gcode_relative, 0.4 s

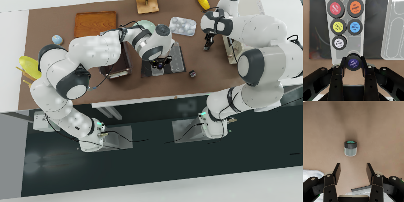R 447 -408 83, -1 6 -100, -98 22 2, 57. L 311 -88 76, 0 0 -100, 3 -100 0, 34. Camera -209 7 1086, 28 -2 -96, -10 -99 -1

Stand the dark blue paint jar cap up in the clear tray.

T1 G91 G1 X1.2 Y-4.3 Z-10.5 A-0.9 B0.3 C-0.4 S56.8
T2 G91 G1 X-0.5 Y0.3 Z0.2 A0.0 B0.0 C0.0 S0.0
